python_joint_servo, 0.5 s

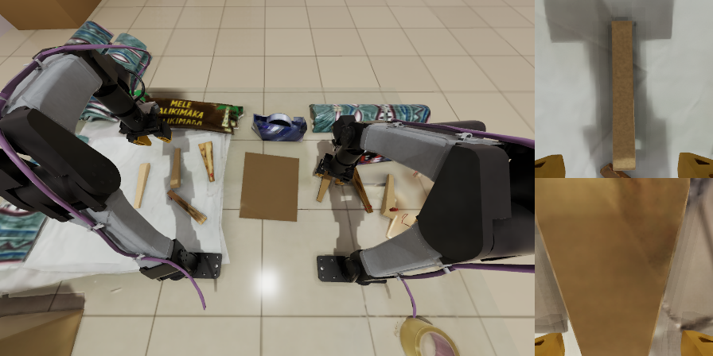R joints 6 104 64 -52 -1 29, 302 -219 23, -3 1 -100, -40 -92 1, 55. L joints 19 119 111 -82 0 7, 375 380 131, -1 -1 -100, 21 -98 0, 52. Camera 60 6 563, 40 1 -92, 2 -100 0
right.servo_j([0.099, 1.824, 1.125, -0.905, -0.010, 0.502])
right.gripper.move(0.055)
left.servo_j([0.335, 2.081, 1.929, -1.433, 0.000, 0.122])
left.gripper.move(0.052)

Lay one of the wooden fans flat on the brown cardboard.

right.servo_j([0.098, 1.844, 1.119, -0.861, -0.009, 0.510])
right.gripper.move(0.043)
left.servo_j([0.335, 2.081, 1.930, -1.433, 0.000, 0.122])
left.gripper.move(0.051)
